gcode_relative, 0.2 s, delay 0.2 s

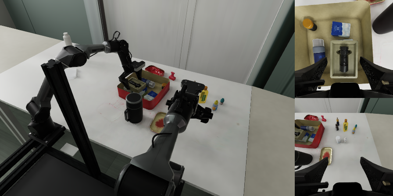R 228 -296 195, 64 0 -76, 0 -100 0, 96. L 436 72 70, -5 -34 -94, -98 18 -1, 100. Camera -285 -358 703, 67 32 -67, 43 -90 0

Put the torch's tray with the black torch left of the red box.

T2 G91 G1 X-0.1 Y-0.2 Z-1.0 A0.0 B0.0 C0.0 S99.8
